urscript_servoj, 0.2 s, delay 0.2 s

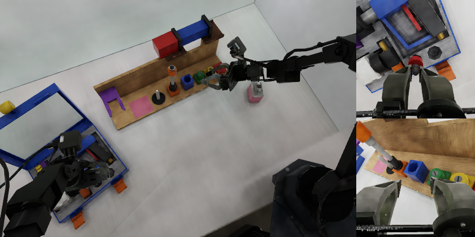R joints -21 32 31 -83 -52 63, 454 -271 84, 61 61 -51, 41 -79 -46, 45. L joints -16 14 32 1 39 1, 346 202 92, 9 1 -100, -32 -95 -4, 11. Camera 153 15 763, 31 -17 -94, -51 -86 -1
servoj([-0.3636, 0.5556, 0.5356, -1.4418, -0.9114, 1.0934]) # right
rq_move(85) # right
servoj([-0.2754, 0.2380, 0.5635, 0.0260, 0.6756, 0.0225]) # left
rq_move(215) # left

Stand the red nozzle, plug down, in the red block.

servoj([-0.3424, 0.5161, 0.6029, -1.3771, -0.9688, 1.1404]) # right
rq_move(89) # right
servoj([-0.3090, 0.1805, 0.6471, 0.0808, 0.5471, 0.0075]) # left
rq_move(255) # left
